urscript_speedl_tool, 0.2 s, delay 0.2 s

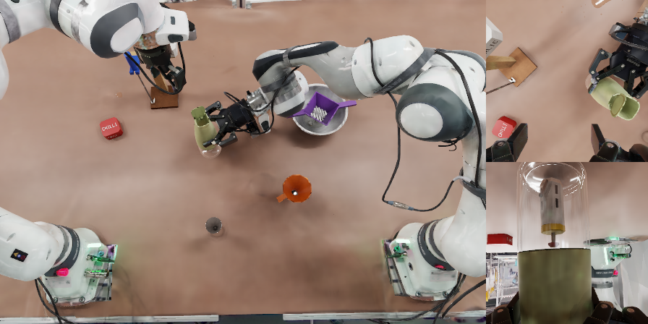R -137 919 413, -89 23 -40, 41 0 -91, 68. L -207 737 483, 0 100 -1, 79 -1 -62, 71. Camera 1055, -1 94 33, 100 1 0

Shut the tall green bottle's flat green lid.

speedl(in_tool([0.000, 0.000, 0.000, 0.00, 0.00, 0.00]), a=5) # right
rq_move(170) # right
speedl(in_tool([0.019, 0.114, 0.029, 0.00, 0.00, 0.54]), a=5) # left
rq_move(42) # left
